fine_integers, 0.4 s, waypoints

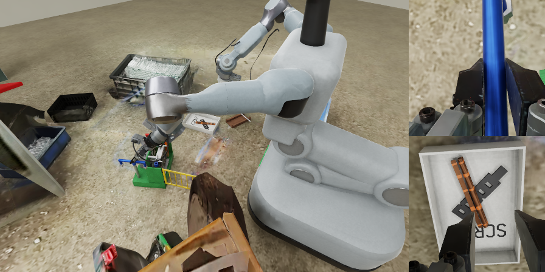R 432 -264 239, 17 2 -99, -11 99 0, 28. L 577 375 267, 55 46 -70, 35 -88 -31, 14. Camera -36 773 1090, 34 -62 -71, -88 -48 0
43229,-26376,23853,-1598,29705,118,2802,57735,37496,26693,-25372,-3239,-9064,1384

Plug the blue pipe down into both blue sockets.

43208,-26372,23838,-1613,29706,124,2758,57308,33068,27413,-25289,-3509,-9019,0
